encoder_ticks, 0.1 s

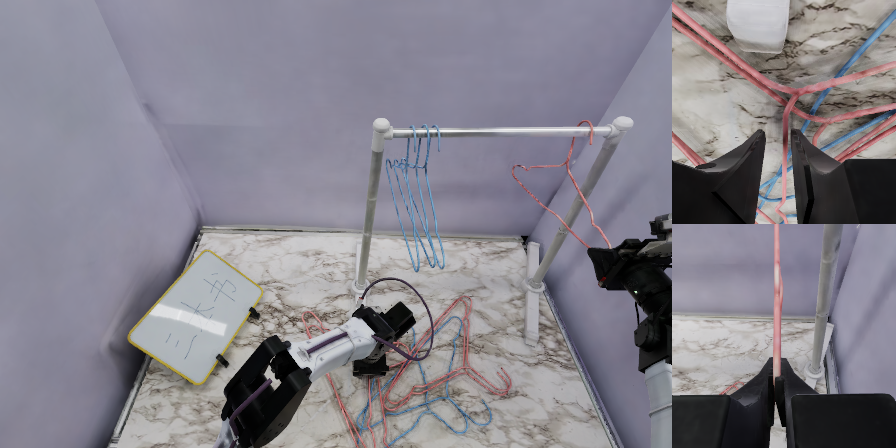R joints -31 74 76 -8 -32 -4, 393 -434 385, 100 3 -9, 3 -100 2, 4. L joints -49 124 95 -53 -11 -51, 286 -11 26, 24 2 -97, 4 -100 -1, 24. Camera -47 62 896, 69 1 -72, 3 -100 1
1696,2887,2910,1958,1679,1999,4,1493,3460,3134,1446,1922,1470,24

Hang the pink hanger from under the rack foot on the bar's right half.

1699,2870,2851,2061,1671,2027,0,1491,3467,3147,1445,1923,1467,23
